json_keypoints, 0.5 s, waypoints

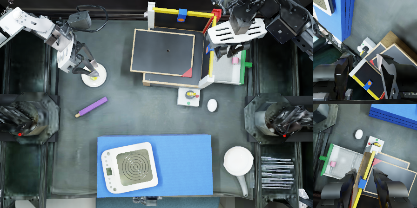R 181 -206 263, -27 4 -96, -24 97 11, 32. L 146 174 237, -36 -64 -68, 75 23 -62, 40. Camera -4 5 848, 8 -2 -100, 0 -100 2
{"right": {"points": [213.1, -210.2, 378.4, 187.5, -230.5, 260.1, 175.1, -180.6, 265.5]}, "left": {"points": [189.5, 250.9, 317.5, 169.1, 180.4, 218.0, 123.9, 166.7, 255.0]}}

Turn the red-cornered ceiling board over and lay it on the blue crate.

{"right": {"points": [108.1, -238.8, 396.1, 111.9, -241.9, 273.5, 73.7, -208.1, 282.4]}, "left": {"points": [331.5, 225.6, 171.0, 271.4, 134.4, 113.0, 256.7, 127.1, 170.3]}}
